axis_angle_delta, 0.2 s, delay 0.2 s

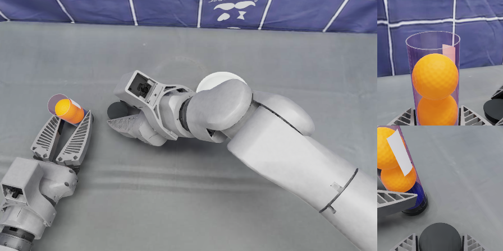R 594 45 42, 30 60 -74, 90 -44 1, 43. L 585 132 51, 94 -23 -25, -24 -97 0, 43. Camera 339 -88 710, 32 -1 -95, -2 -100 0

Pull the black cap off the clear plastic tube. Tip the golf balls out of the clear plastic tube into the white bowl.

right position: -0.6 0.2 -2.2; rotation: -0.31 0.93 0.20 0.6; gripper: 5.6
left position: 0.0 0.0 0.0; rotation: 0.42 0.73 0.53 0.1; gripper: 3.6
